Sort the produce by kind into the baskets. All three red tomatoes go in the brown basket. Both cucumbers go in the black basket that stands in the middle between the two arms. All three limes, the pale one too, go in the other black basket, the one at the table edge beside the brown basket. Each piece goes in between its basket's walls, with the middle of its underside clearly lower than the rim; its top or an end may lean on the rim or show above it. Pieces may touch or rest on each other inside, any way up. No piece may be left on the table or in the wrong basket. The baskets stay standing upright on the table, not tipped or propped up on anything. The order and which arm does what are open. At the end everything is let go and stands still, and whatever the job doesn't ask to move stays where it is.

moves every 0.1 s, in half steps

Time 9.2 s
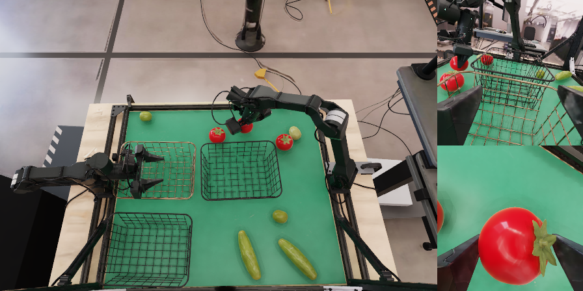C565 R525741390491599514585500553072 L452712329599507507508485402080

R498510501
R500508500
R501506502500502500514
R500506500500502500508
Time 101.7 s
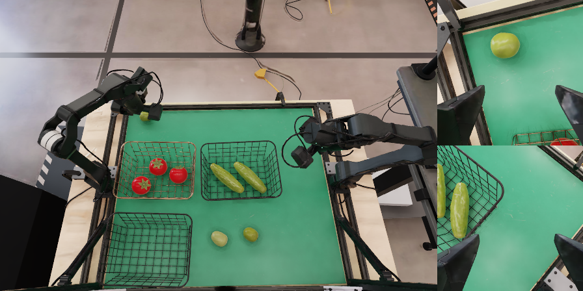C565 R569699347469589534572499569079 L419727391498599516599504483075

L490518534497490497500
L493516529499490498500
L491520532497490499500
L489520535497488497500
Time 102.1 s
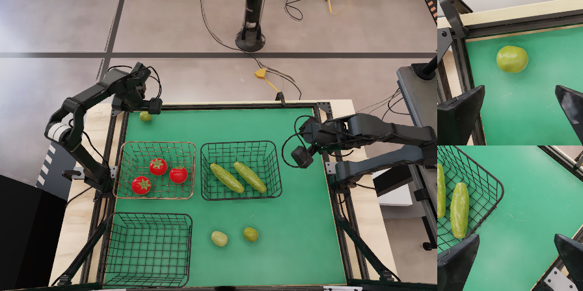C565 R569699347469589534572499569079 L417731398499599514600503491075

L494512522499494498500
L496510517499496498500
L495510515497494499500
L494510518497494499500
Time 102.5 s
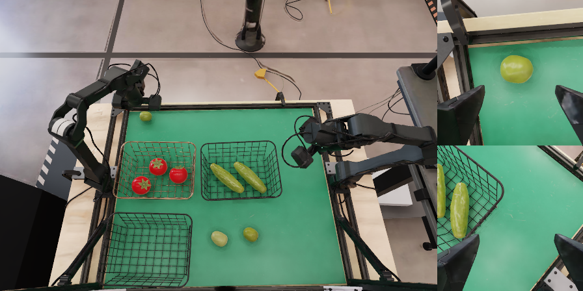C565 R569699347469589534572499569079 L416733402499599512600502495075

L497508514
L498506510500496500500
L498506510
L498506510500496500500
